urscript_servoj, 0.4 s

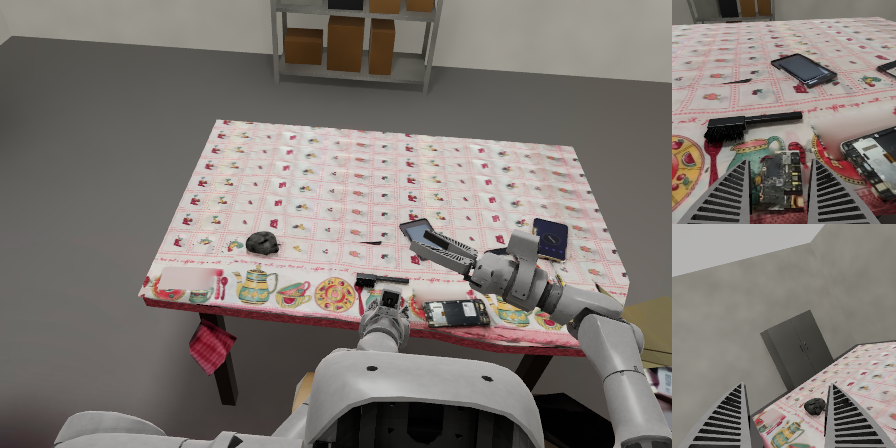R joints -33 -29 -8 -67 41 -17 68, 614 -96 249, 44 90 2, 81 -39 -44, 81. L joints 45 -4 33 -85 -14 33 27, 617 -54 20, 81 -14 -58, -17 -99 0, 59. Camera -114 45 988, 71 4 -70, 9 -100 4
servoj([-0.5704, -0.5107, -0.1351, -1.1712, 0.7180, -0.3030, 1.1798]) # right
rq_move(82) # right
servoj([0.7893, -0.0758, 0.5714, -1.4835, -0.2431, 0.5820, 0.4771]) # left
rq_move(130) # left

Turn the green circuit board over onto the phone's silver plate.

servoj([0.7871, -0.0760, 0.5736, -1.4676, -0.2438, 0.5673, 0.4756]) # left
rq_move(127) # left
